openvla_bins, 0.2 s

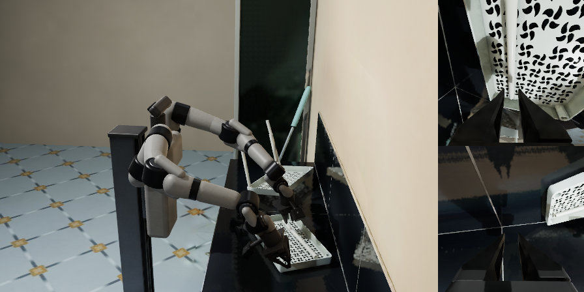R 212 361 1346, 52 80 30, 16 -44 89, 25. L 277 293 1722, 15 86 49, -94 28 -21, 25. Base. Camera 925, 0 -94 -34

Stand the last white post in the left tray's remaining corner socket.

128 128 128 128 128 128 71 128 128 127 128 129 128 70 128 128 128
